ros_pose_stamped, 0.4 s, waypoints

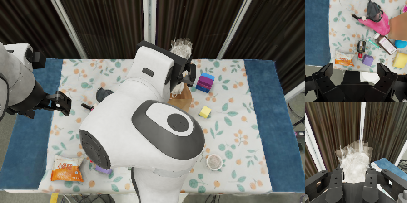R 516 -68 425, 81 -41 -41, -45 -89 1, 31. L 377 267 344, 0 0 -100, 15 -99 0, 85. Camera 200 -25 860, 40 4 -92, 6 -100 -2
right_pose: {position: {x: 0.5159, y: -0.0684, z: 0.4252}, orientation: {x: 0.818, y: -0.193, z: 0.526, w: 0.129}}
right_gripper: {position: 0.0314}
left_pose: {position: {x: 0.3773, y: 0.2672, z: 0.3437}, orientation: {x: -0.997, y: -0.074, z: -0.001, w: 0.001}}
left_gripper: {position: 0.0849}

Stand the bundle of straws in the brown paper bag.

right_pose: {position: {x: 0.5118, y: -0.0778, z: 0.3348}, orientation: {x: 0.814, y: -0.191, z: 0.533, w: 0.130}}
right_gripper: {position: 0.0203}
left_pose: {position: {x: 0.3773, y: 0.2671, z: 0.3435}, orientation: {x: -0.997, y: -0.074, z: -0.002, w: 0.001}}
left_gripper: {position: 0.0847}
